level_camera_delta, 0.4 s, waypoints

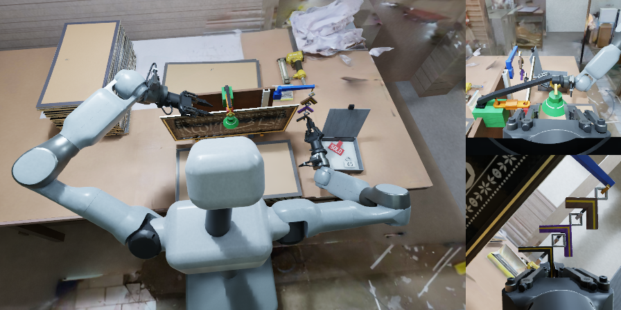R 356 1067 773, -15 -11 98, 71 -71 2, 9. L -94 790 615, 86 50 8, 9 0 -100, 41. Camera 1215, -1 88 47, 100 1 0

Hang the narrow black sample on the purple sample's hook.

R499500508500500500491 L500500500499500499501
